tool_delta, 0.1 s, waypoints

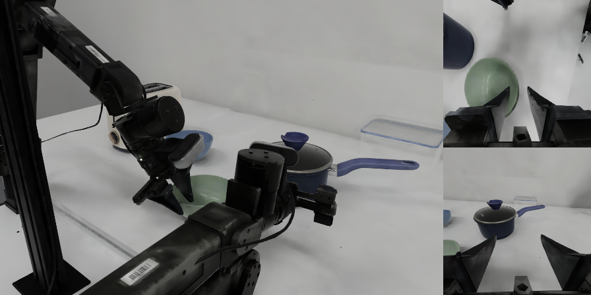R 138 320 589, 56 19 81, 83 -4 -56, 88. L -73 375 629, 45 89 3, -46 25 -85, 35. Camera 433, 0 38 92, 100 0 0

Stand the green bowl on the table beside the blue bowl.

L499500511501500499499
